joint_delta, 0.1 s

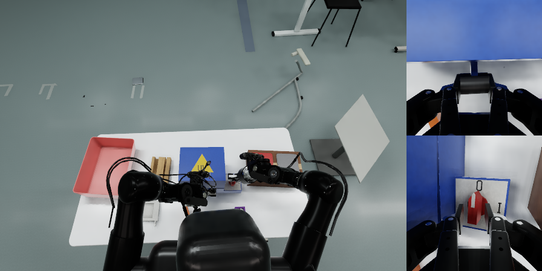R joints 96 -31 -34 88 -18 22 -18, 384 -148 85, 17 30 -94, 2 -95 -31, 31. L joints -117 -4 35 -97 -15 7 33, 317 9 107, 27 -10 -96, -5 -99 9, 37. Camera 32 2 1157, 49 -1 -87, -3 -100 -1

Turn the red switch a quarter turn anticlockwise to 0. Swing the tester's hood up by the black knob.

R562439496557472555496501 L457517484469493520513496
